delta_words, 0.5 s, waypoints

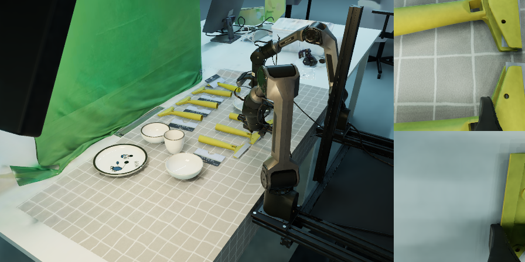R 280 724 1478, 8 100 5, 46 -9 88, 28. L 236 714 1183, 24 80 55, 82 13 -55, 38. Camera 746, 0 52 86, 100 0 0

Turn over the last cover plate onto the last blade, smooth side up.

R right 1 up 29 near 3 tipaway 0 close 7 L left 2 up 57 near 2 tipaway 1 ccw 14 tipright 15 close 1
